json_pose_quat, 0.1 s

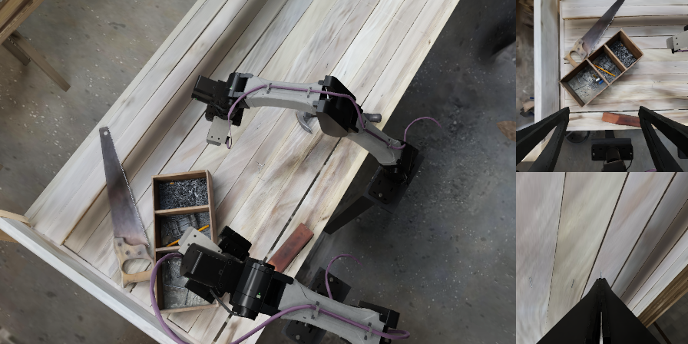R 519 -76 71, 27 5 -96, 89 37 27, 0. L 277 270 314, 48 -1 -88, -1 -100 0, 90. Camera 162 256 1169, 15 -22 -96, -84 -55 0
{"right": {"position": [0.519, -0.076, 0.071], "rotation": [0.100, 0.554, 0.821, 0.098], "gripper": 0.000}, "left": {"position": [0.277, 0.270, 0.314], "rotation": [0.003, 0.969, -0.004, 0.247], "gripper": 0.090}}

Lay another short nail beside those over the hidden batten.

{"right": {"position": [0.554, -0.110, 0.064], "rotation": [0.123, 0.600, 0.782, 0.112]}}
